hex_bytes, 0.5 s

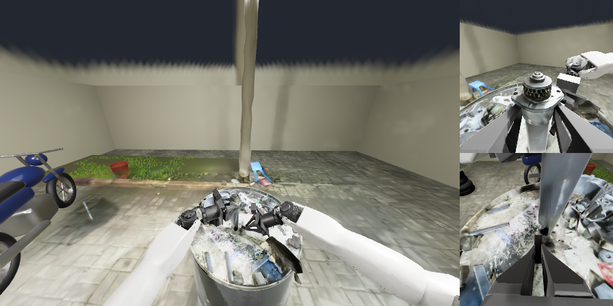R 88 545 455, -80 58 15, 15 -5 99, 11. L 27 433 484, 91 -2 42, 42 1 -91, 47. Base. Camera 608, 0 34 94, 100 0 0

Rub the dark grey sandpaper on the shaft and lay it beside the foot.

7DF8437EE63C8E99E6FFF800800800800800800FDA800800800
